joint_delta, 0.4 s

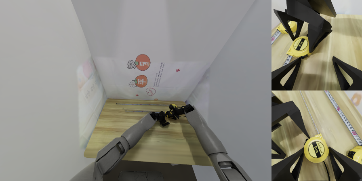R joints -12 -26 6 74 25 -16 72, 600 -300 28, 24 52 -82, 90 -43 -1, 69. L joints 28 4 -55 -61 3 15 35, 549 -256 18, 17 -79 -58, -98 -18 -4, 89. Torso joints -228. Base. Camera 158 61 800, 72 0 -69, 0 -100 0

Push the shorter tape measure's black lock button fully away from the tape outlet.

R500501499502500498499459 L497508497486509502516499 B500500500
